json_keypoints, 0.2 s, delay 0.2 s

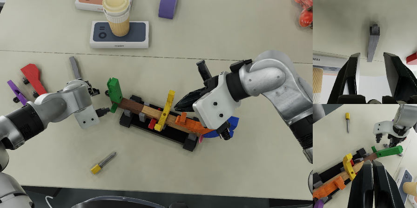R 267 -33 226, -18 76 -63, 58 59 55, 0. L 360 232 48, 52 28 -81, -49 87 -1, 27. Camera 62 -18 683, 41 6 -91, 14 -99 0
{"right": {"points": [288.6, -124.0, 301.3, 261.6, -39.0, 220.4, 273.3, -27.1, 231.5]}, "left": {"points": [297.5, 198.6, 144.5, 348.1, 253.1, 47.4, 371.4, 211.8, 48.0]}}

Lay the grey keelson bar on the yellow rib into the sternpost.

{"right": {"points": [289.4, -125.1, 303.0, 262.5, -38.8, 223.4, 274.3, -27.2, 234.6]}, "left": {"points": [296.3, 200.3, 143.0, 345.8, 256.0, 45.8, 369.7, 213.9, 45.9]}}
